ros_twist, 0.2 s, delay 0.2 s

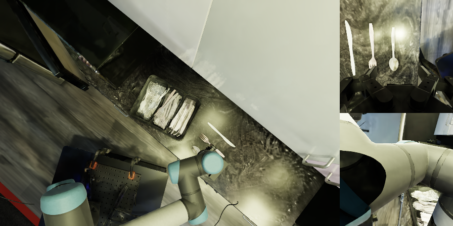R 361 -550 122, 0 1 -100, -80 60 0, 85. Camera 431 -397 1207, 11 1 -99, 9 -100 0

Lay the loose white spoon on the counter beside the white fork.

twist: {linear: {x: 0.000, y: 0.000, z: 0.000}, angular: {x: 0.00, y: 0.00, z: 0.00}}
gripper: {position: 0.085}
